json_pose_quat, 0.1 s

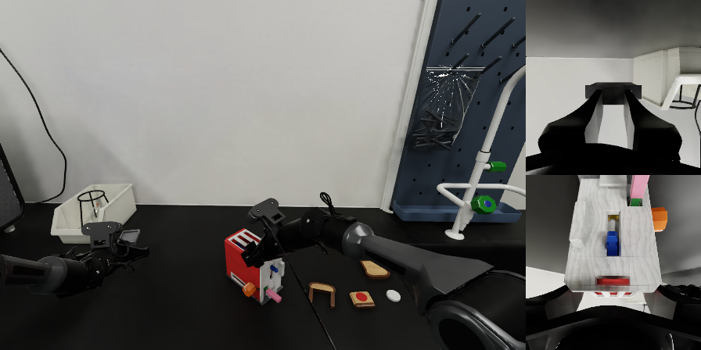R 500 -4 121, 53 53 -66, -71 70 -1, 74. L 567 379 71, 93 17 -32, -17 98 0, 20. Camera -1 -16 531, 92 0 -39, 0 -100 0
{"right": {"position": [0.500, -0.004, 0.121], "rotation": [0.380, -0.354, 0.840, 0.156], "gripper": 0.074}, "left": {"position": [0.567, 0.379, 0.071], "rotation": [0.582, -0.072, 0.808, 0.051], "gripper": 0.020}}

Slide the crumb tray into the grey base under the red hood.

{"right": {"position": [0.500, -0.004, 0.120], "rotation": [0.381, -0.354, 0.839, 0.156], "gripper": 0.032}, "left": {"position": [0.549, 0.347, 0.088], "rotation": [0.592, -0.029, 0.805, 0.037], "gripper": 0.000}}
